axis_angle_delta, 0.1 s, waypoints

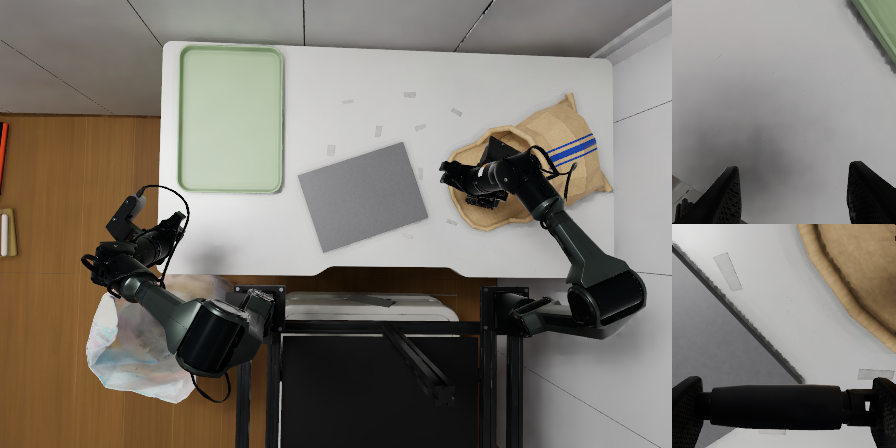R 295 -152 133, 2 17 -99, -39 -91 -16, 71. L 161 493 139, 21 -14 -97, 74 -62 25, 44. Camera 160 190 1116, 4 -6 -100, 2 -100 6

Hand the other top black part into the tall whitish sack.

right position: -0.5 2.5 0.5; rotation: 0.72 0.55 -0.43 5.6; gripper: 3.0
left position: 1.5 -3.1 0.6; rotation: -0.58 -0.40 -0.71 5.0; gripper: 4.4
